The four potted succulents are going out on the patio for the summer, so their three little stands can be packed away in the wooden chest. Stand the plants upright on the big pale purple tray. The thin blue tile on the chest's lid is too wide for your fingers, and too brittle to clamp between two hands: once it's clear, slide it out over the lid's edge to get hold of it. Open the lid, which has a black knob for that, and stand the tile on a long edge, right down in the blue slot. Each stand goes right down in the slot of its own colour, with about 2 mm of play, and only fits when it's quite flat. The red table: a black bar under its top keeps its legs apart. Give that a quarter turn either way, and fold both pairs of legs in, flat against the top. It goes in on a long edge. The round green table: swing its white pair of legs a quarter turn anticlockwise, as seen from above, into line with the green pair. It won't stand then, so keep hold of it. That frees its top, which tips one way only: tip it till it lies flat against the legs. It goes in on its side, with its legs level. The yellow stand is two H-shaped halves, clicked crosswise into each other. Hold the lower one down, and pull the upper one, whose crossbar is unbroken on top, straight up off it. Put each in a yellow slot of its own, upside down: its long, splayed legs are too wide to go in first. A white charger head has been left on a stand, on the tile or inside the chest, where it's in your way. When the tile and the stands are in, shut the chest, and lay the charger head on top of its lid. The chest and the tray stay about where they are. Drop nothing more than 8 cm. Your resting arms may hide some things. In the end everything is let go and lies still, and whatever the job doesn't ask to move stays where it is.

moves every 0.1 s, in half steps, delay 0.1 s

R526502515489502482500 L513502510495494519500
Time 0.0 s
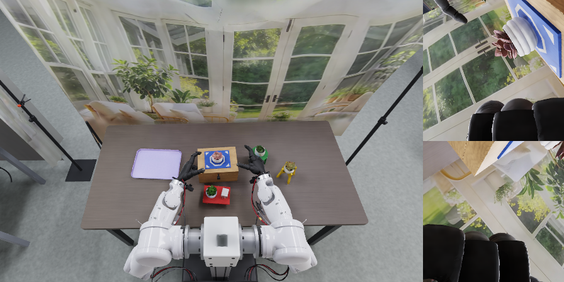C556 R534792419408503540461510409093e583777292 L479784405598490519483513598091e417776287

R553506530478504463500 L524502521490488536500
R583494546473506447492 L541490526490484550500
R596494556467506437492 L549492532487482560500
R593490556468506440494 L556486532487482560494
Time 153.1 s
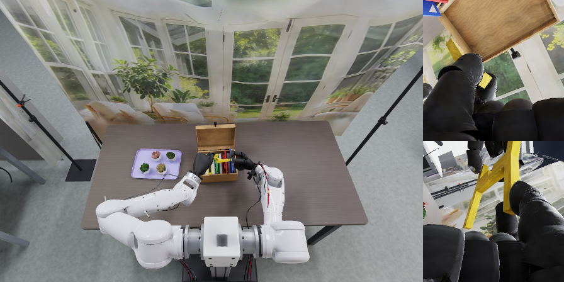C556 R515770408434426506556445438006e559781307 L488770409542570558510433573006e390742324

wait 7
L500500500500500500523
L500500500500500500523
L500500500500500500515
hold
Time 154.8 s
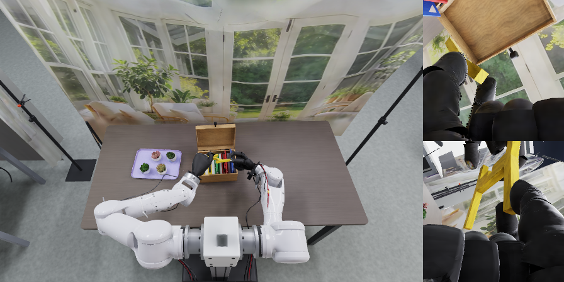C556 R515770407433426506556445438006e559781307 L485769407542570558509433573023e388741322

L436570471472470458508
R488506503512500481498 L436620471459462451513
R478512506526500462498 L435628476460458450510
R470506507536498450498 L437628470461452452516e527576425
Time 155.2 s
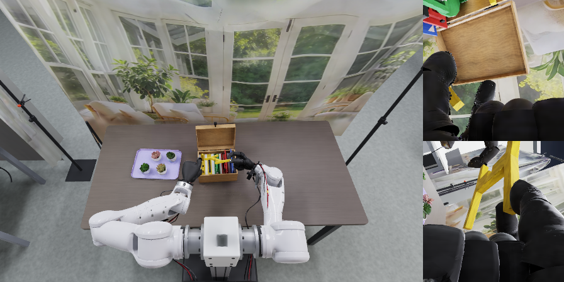C556 R514772408427432503550443435006e560781307 L472782402551567554475451584036e386744312

R467506507538498446498 L431628465460448457512e535574418
R465506506538496446498 L426620456465444463513
R465508506538496446498 L422616451469442471509
R464506505540498445498 L428604443475448481506
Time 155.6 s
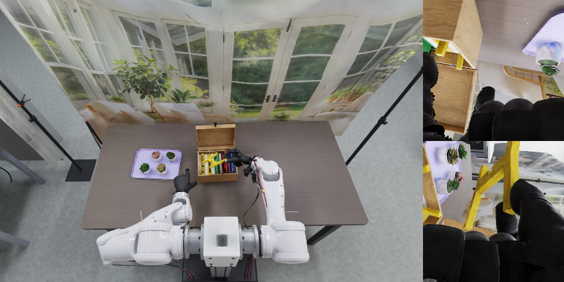C556 R507775410407465489529447421006e565780310 L459807395550566556435486575054e393758297

R462506504540498445498 L429590438480452490500
R460506502538496446498 L443566449485462496500
R462506504538496446498 L458550460490472497500
R462506504538496446498 L477524480496486499500
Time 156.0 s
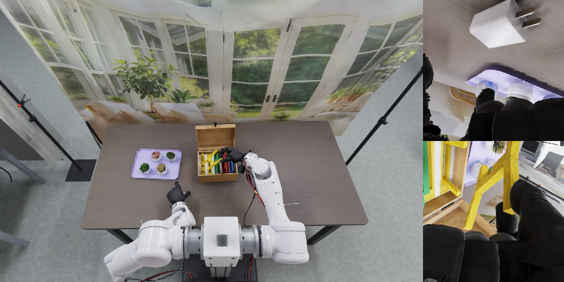C556 R501778412401509485511462408006e570778313 L447822384537570561415500552057e401765285

R460508502538496446498 L492510491
R459508501537496445498
R457508500537496445498
R456508502538496446498
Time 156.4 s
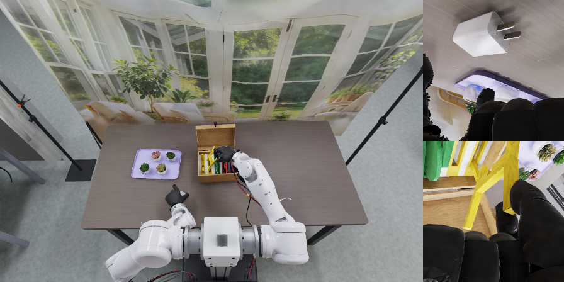C556 R495781414414550493500486401006e572776318 L445825382535571561413501549057e402766282

R456512502538494446498
R460516500534494448498
R464522500531496453498 Le507504490
R474536498517498471498 Le508504489
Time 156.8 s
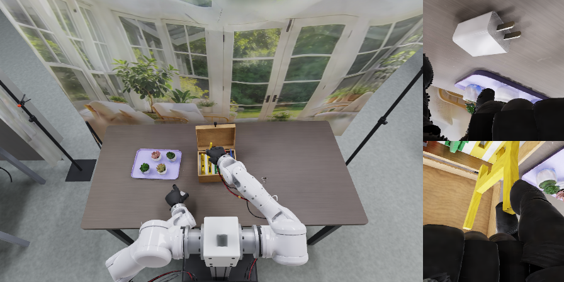C556 R488783415438578509501513401006e572773325 L445824383535571562413500549057e403766282

R481546495508498486498
R494532498502498494498
R498516496
hold
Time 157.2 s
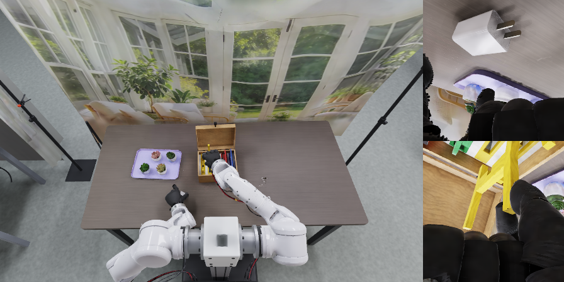C556 R485789415446583514504518402006e570772326 L445824383535571561413500549057e403767281

hold
hold
R498506499
R500508497502502501498
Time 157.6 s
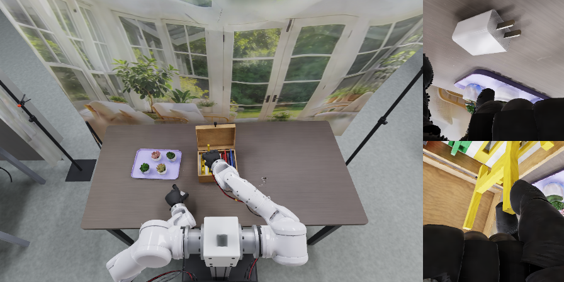C556 R485790415446583513504518402006e570773326 L445824383535571561413500549057e403767281

R500516497
R498524496
R500532493506500499498
R500536487513500500498
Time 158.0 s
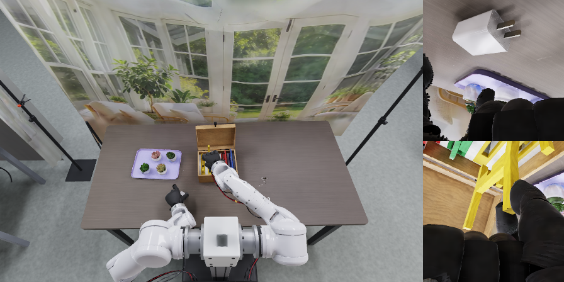C556 R485792415446583515503520402006e570773324 L445824383535571561413500549057e404767281

R501538483511500498498
R501532486506500499498
R500522493
R502518497
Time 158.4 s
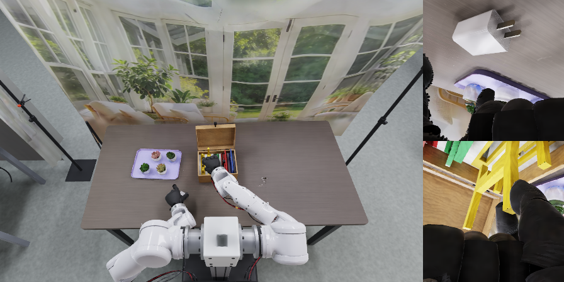C556 R485797413446581521503527404006e572775320 L445824383535571561413500549057e404767281

R503516500
R501514498
R501512498
R500508497
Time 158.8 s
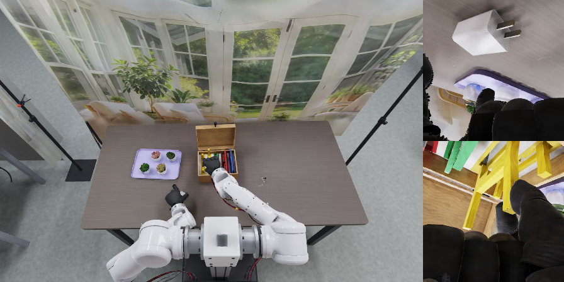C556 R485800413446581521503527404006e572775320 L445824383535571561413500549057e404767281

R500506500497500500498
R499504504493500500498
R500504507490500500498
R499500512490500500498
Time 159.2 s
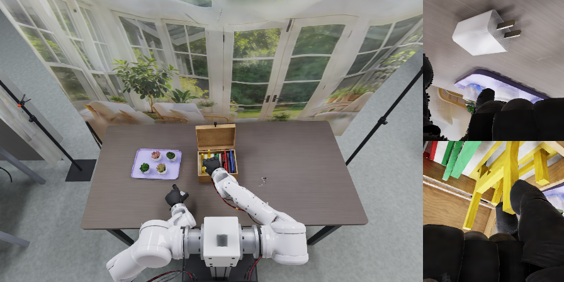C556 R485802413446582518503524403006e571775320 L445824383535571561413500549057e404767281

R500500507
R499498504
hold
hold
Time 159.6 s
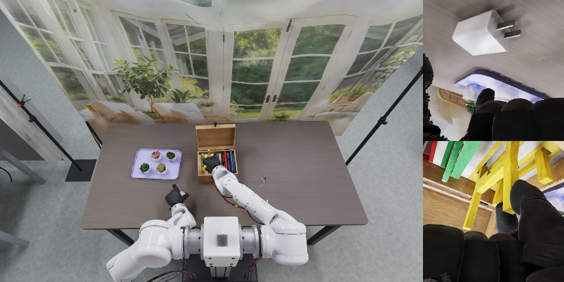C556 R485802414446583515503520402006e570775322 L445824383535571561413500549057e404767281

R499520502
R499540502
R500554500496500499498
R500554497
R500538497
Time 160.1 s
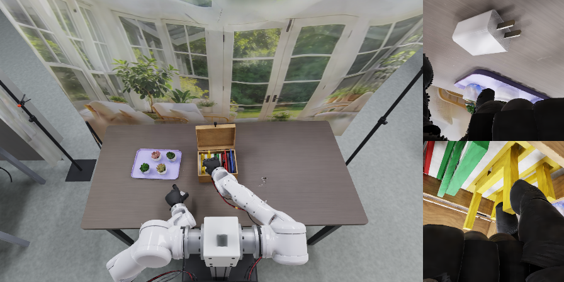C556 R485808415446583515503520402006e569775321 L445824383535571561413500549057e404767281

R498530496
R498516496498500499517
R498508496498500499517
R498502499500500500510
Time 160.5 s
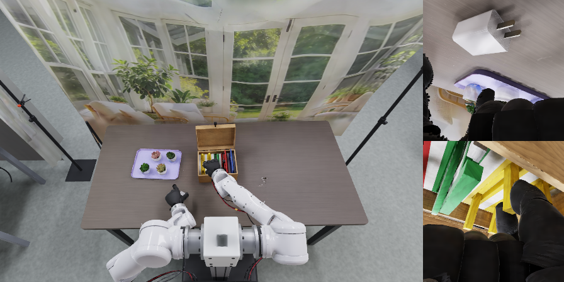C556 R485813415446583514503519402011e568776320 L445824383535571561413500549057e404767281

hold
hold
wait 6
R500472500
R500444500
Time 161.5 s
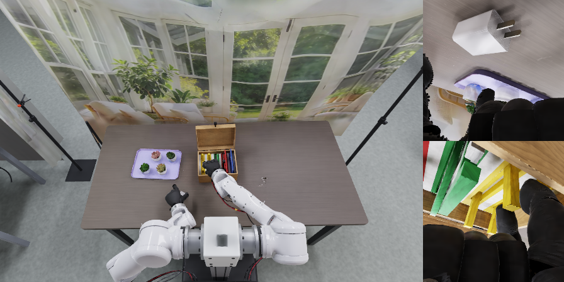C556 R485813414447583514503518402017e569775321 L445824383535571561413500549057e404767281

R504422518509486492500
R509416534519474482500
R519422555527462471506
R520432563531452463506
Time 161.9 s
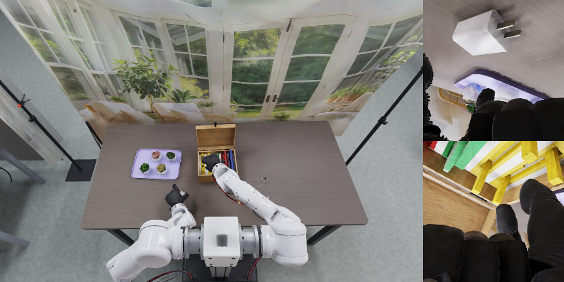C556 R485800418452587513518524405018e573771327 L445824383535571561413500549057e404767281

R525436572533450460506
R527436573533450460500
R527436573533450460505
R527436573535452461500
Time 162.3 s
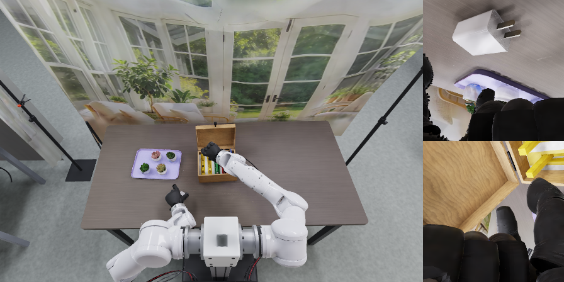C556 R488788430471594519559533426025e579759340 L445824383535571561413500549057e404767281

R527438573535452461505
R525438572533452460500
R527438573532452459505
R525436572532452461500
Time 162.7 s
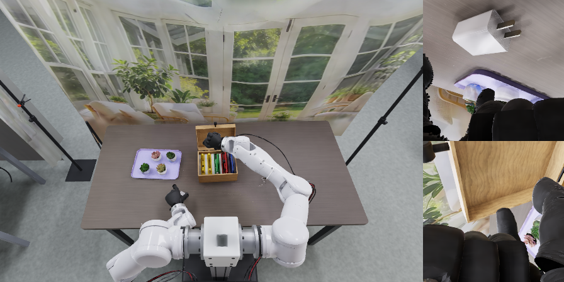C556 R492777443487593534589526462030e581743351 L445824383535571561413500549057e404767281

R523440565530458465505
R522448560525464467500
R515456549522468471500
R513458545520472477500
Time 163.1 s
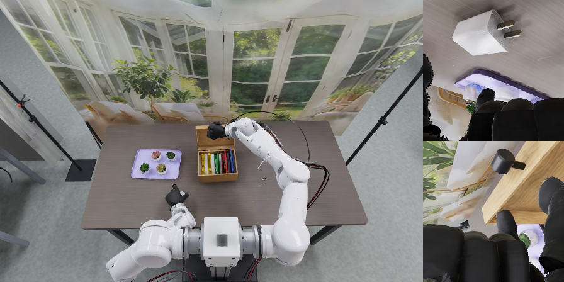C556 R495767454496587549600508495035e575727359 L445824383535571561413500549057e404767281

R509474527511486486500
R507488513504498495500
hold
hold
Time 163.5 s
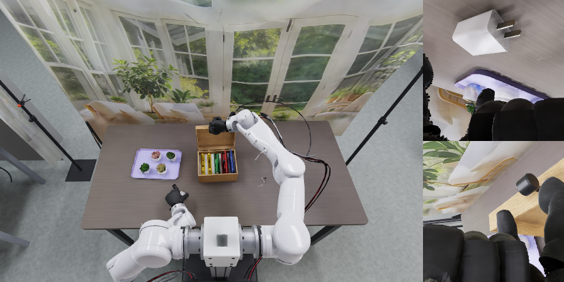C556 R497763458497584554600500505035e570720362 L445824383535571561413500549057e404767281

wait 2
R499518512 L502528501
R499536522 L503554500
R499542522 L500560497
R498536519 L501552498
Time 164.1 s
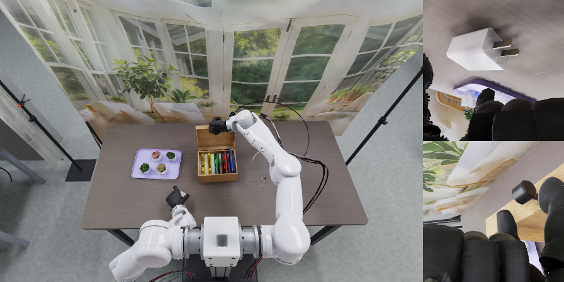C556 R496767461497584555600500505035e566721363 L445831383535571562413501549057e406769281

R499520512500500500470 L500528500
R500508503498500499470 L500510500
R502502501500500500489
hold
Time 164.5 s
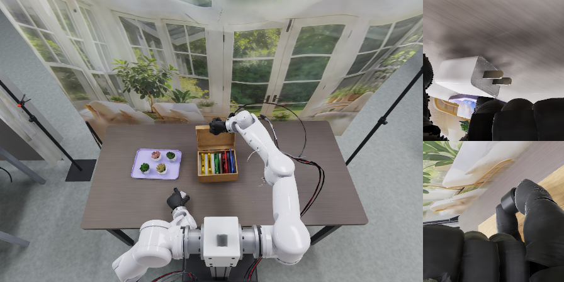C556 R496770463497584554600500505012e561722363 L445836383535571561413501549057e408770281

hold
hold
L500500500502502501461
L500500500502502501461
L498502499500500500484
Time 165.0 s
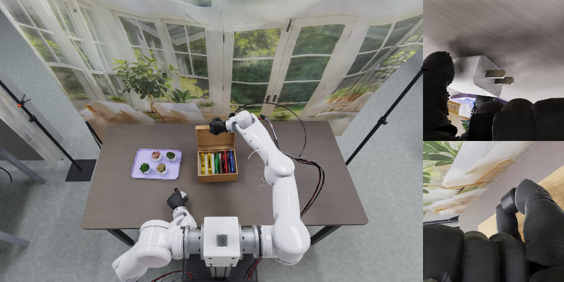C556 R496770463497584554600500505012e562722363 L445836383535570562413500549034e408770282

L498502499500500500493
L498502499500500500493
L498502499500500500493
R502496481
R502490464
R504488442
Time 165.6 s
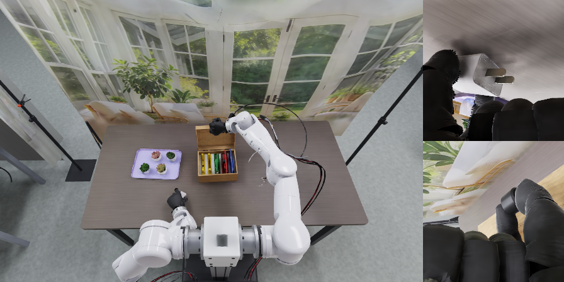C556 R496769461497583555600500505012e565723362 L445835383535570562413500549030e408770282

R504488432
R504494415 L498478499
R506500404 L498456499
R506510399 L503444502
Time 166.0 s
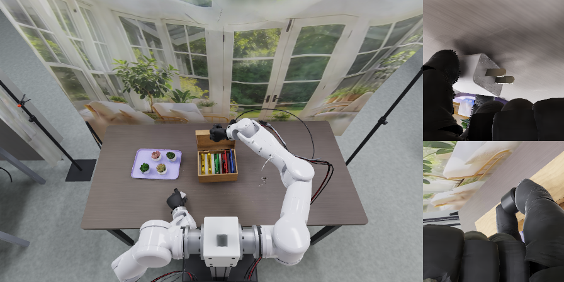C556 R497768447497583555600500504012e581725358 L445834382535571561413500549030e407769281

R506520399 L504444505
R507532402 L504466505
R506540404 L504484505e506502489
R505550408 L500494503e510504487
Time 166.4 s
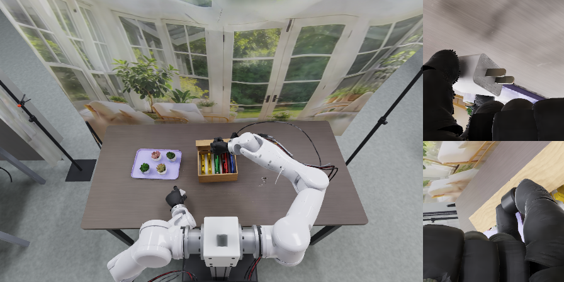C556 R498771429497583556600501505012e594729350 L445826382535571561413500550030e404767281

R507558412e534538458 L502494501
R506568419e528540461 L503494502
R505576424 L505494504
R505584434 L503494502
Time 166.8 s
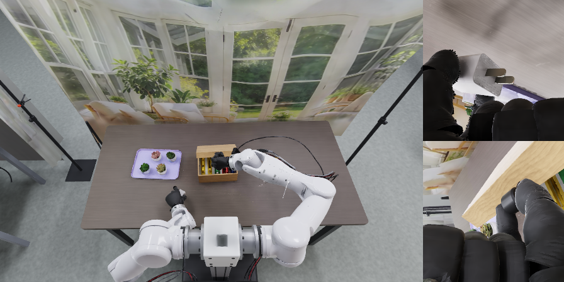C556 R498782413496583556600501505012e601735342 L445827382535571561413500549030e405768279

R505592438 L502496501
R505590454
R505582464
R505568476
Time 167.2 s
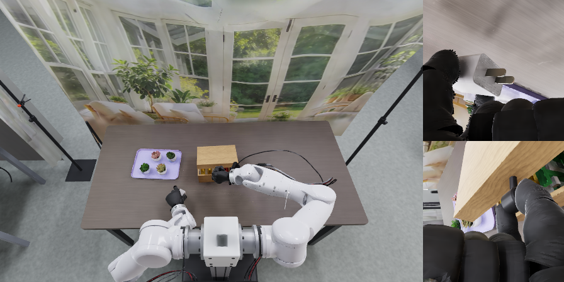C556 R499798403496583555600501506012e603741337 L445826383535570562413500549030e405768279

R505558484 Le510504490
R503544490 Le511504488
R503534492
R504530495
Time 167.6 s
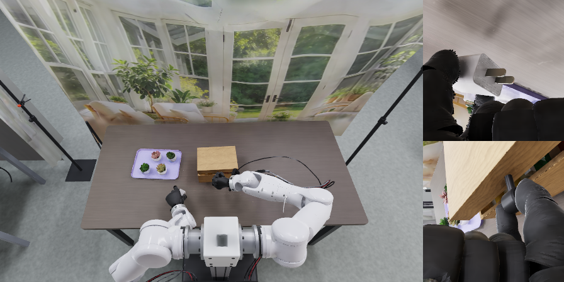C556 R499808400496583555600501506012e602744336 L445826382535570562413500549030e406768278

R504530495
R504520498
R504508498
R503504500498500499531
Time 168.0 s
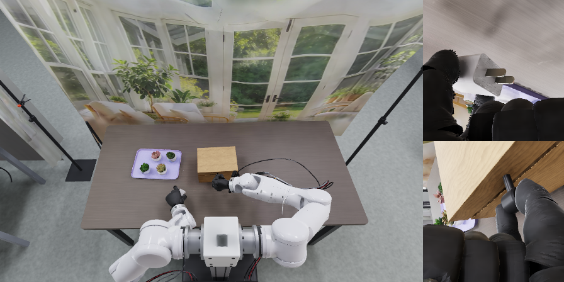C556 R499812399496583555600501505012e601746336 L445826383535570562413500549030e406768278

R503504500498500499531
R503502500500500497517
hold
hold
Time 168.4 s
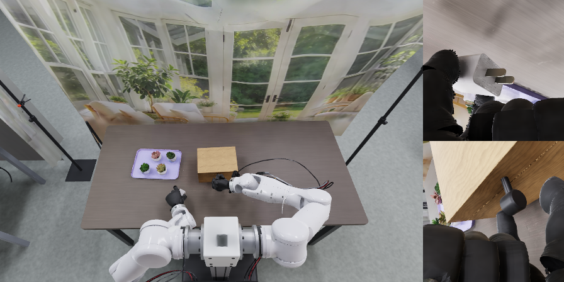C556 R500813399497584554600500505037e601746336 L445826382535570562413500549030e406768278

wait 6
R501482476 L511478508508516496490
R503464450 L522458514518532493490
R544446463499500502507 L531438519523546493490
R584436489499500502507 L543430520526556492490
